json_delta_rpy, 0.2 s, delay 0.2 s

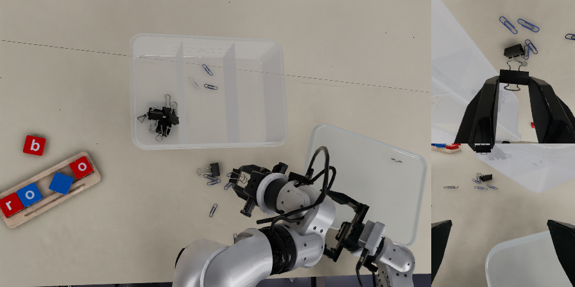R 242 -148 56, 51 84 -20, 85 -52 1, 82. L 305 7 80, 25 26 -93, -91 40 -13, 24. Camera 293 208 700, 11 -25 -96, 0 -97 25

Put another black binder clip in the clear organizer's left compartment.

{"left": {"position": {"x": 3.0, "y": 6.3, "z": 7.6}, "rotation": {"roll": -5.9, "pitch": 0.0, "yaw": 5.8}, "grip": 0.00}}
